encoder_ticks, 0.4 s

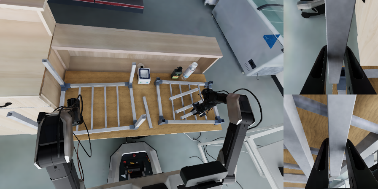R joints -12 137 -84 34 9 61, 371 -390 84, -5 16 -99, -96 -28 0, 20. L joints 4 122 -66 25 63 -77, 327 511 226, -6 90 -44, 98 -3 -19, 20. Camera 161 186 947, 39 -22 -89, -14 -97 18
1914,3601,1095,2433,2149,2747,20,2099,3438,1299,2330,2768,1174,20

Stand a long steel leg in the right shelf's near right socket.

1914,3601,1095,2433,2149,2747,0,2090,3475,1366,2211,2820,1185,0
